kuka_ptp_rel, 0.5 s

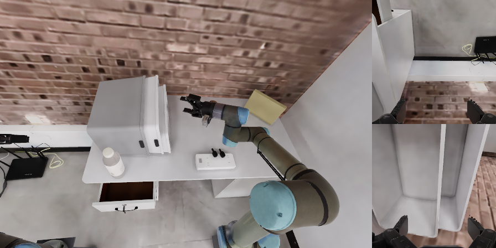R joints 89 -81 109 -178 -32 54, 589 -122 222, 46 85 -26, -2 30 95, 87. L joints 73 -127 112 -104 -82 -16, 377 533 228, 49 0 -87, -1 100 -1, 88. Camera 0 -4 850, 58 -16 -80, -9 -99 13

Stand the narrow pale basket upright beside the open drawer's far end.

R: PTP_REL {A1 1.59, A2 2.08, A3 -0.06, A4 -3.98, A5 1.70, A6 4.07}
